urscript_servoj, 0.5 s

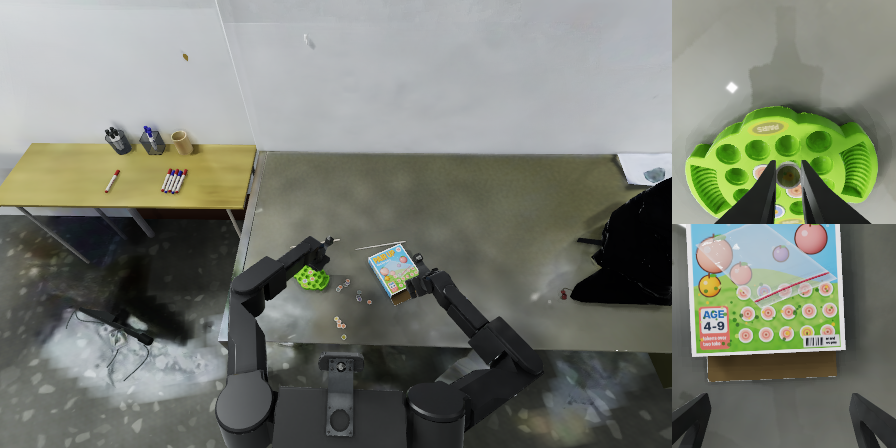R joints -41 49 54 -94 -61 -10 62, 483 -269 112, 38 19 -90, 43 -90 -1, 85. L joints 68 -15 -92 47 79 0 -69, 571 117 46, 1 -1 -100, -58 -82 0, 15. Camera -82 -12 1330, 56 4 -83, 4 -100 -2
servoj([-0.7220, 0.8636, 0.9460, -1.6404, -1.0704, -0.1711, 1.0841]) # right
rq_move(38) # right
servoj([1.1814, -0.2538, -1.6036, 0.8256, 1.3725, 0.0023, -1.2077]) # left
rq_move(217) # left

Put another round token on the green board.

rq_move(36) # right
servoj([1.1835, -0.2449, -1.6026, 0.8107, 1.3723, -0.0035, -1.2027]) # left
rq_move(255) # left
